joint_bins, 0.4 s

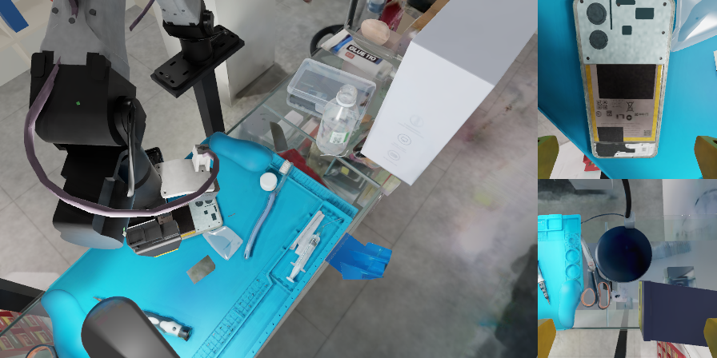R joints -13 76 98 -83 -6 -11, 276 -355 313, 50 0 -86, -1 -100 0, 94. L joints -52 117 92 -65 -1 -113, 243 6 63, 2 1 -100, 87 -49 1, 89. Camera 493 -36 560, -29 35 -89, 76 65 1

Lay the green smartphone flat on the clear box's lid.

128 128 128 128 128 128 255 127 132 126 131 127 128 243
